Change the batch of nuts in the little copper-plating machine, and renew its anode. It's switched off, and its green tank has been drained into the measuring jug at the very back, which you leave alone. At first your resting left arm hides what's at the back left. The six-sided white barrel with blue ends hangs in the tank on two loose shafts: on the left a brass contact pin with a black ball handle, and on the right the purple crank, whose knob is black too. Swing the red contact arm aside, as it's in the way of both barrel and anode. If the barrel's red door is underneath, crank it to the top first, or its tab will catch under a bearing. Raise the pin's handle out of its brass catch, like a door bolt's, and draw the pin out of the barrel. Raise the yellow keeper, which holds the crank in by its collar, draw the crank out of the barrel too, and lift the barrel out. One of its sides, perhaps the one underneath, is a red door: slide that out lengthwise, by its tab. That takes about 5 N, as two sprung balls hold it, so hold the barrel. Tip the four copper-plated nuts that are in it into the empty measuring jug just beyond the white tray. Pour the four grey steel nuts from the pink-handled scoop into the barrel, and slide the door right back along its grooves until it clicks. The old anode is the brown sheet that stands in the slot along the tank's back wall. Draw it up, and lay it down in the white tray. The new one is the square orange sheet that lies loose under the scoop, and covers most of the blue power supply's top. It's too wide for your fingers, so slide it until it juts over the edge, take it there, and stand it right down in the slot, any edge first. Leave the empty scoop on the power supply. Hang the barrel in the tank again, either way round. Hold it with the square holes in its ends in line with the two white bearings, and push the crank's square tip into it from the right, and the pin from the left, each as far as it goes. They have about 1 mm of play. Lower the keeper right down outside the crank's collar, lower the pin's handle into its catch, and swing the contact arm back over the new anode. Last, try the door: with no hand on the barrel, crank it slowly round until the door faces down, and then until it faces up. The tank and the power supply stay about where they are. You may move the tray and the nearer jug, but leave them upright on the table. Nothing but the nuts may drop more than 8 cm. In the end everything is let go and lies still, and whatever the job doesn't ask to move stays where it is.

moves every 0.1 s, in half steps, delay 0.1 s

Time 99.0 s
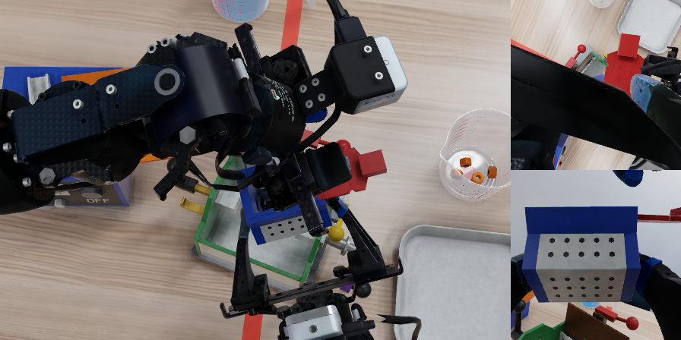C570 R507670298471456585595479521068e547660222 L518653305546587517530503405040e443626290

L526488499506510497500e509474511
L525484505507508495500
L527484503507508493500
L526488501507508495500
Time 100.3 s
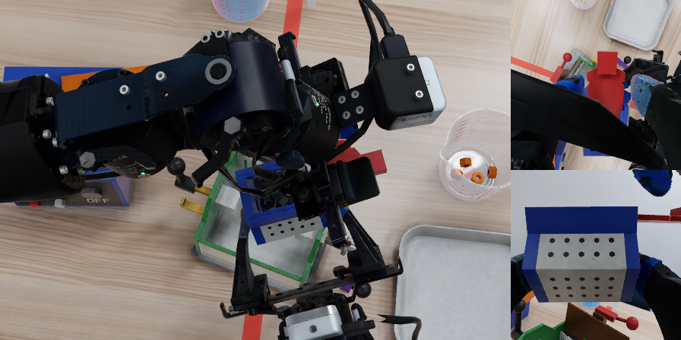C570 R507670298471456585595479521068e547660222 L523654303545588511522501402040e447624292

L502496502
hold
hold
L510512503
L519524506
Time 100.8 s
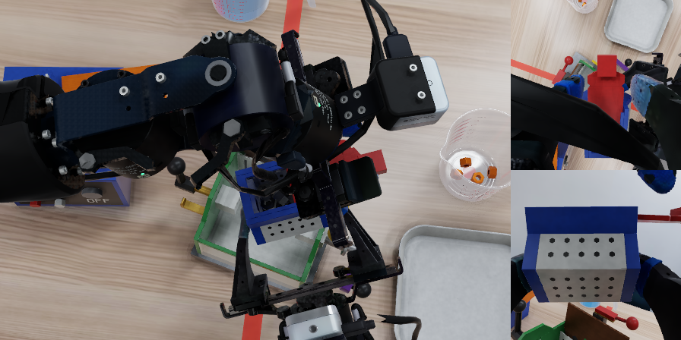C570 R507670298471456585595479521068e547660222 L524654304547588512522502402040e448624292

L523532505500498502500
L524536501
L516522498496500502460
L505510495496500500460
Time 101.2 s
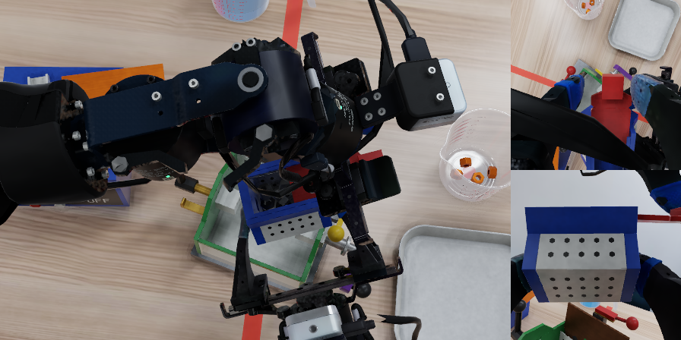C570 R507670298471456585595479521068e547660222 L528659305546588513523503403025e451625292

L502504498498500500476
L500504498498500500483
L500504498500500500483
L500504498500500500483
